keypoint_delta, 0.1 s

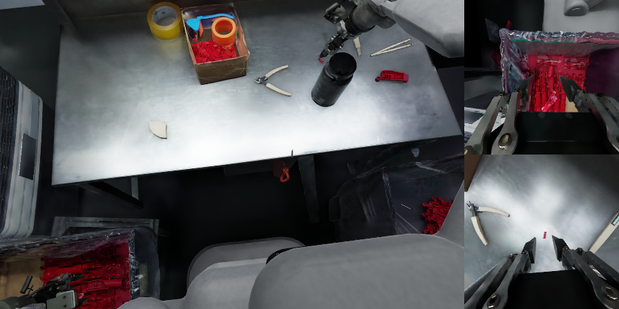R 287 795 577, -19 97 17, 67 0 74, 36. L -422 937 -105, 26 95 16, 16 13 -98, 56. Camera 849, 0 95 30, 100 0 0

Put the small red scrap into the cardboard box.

R502505501508501509491501492 L500500500501500495499499504
